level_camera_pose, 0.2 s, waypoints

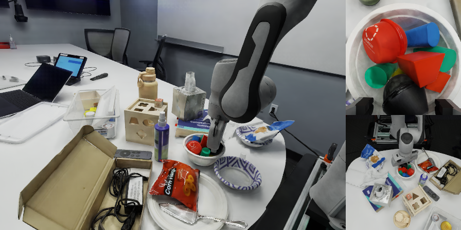R 176 374 557, 3 100 2, 38 -3 92, 67. Camera 459, 3 44 90, 100 -6 0
R544593389503600502538497592067

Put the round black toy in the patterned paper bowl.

R544597390504600501537498593069
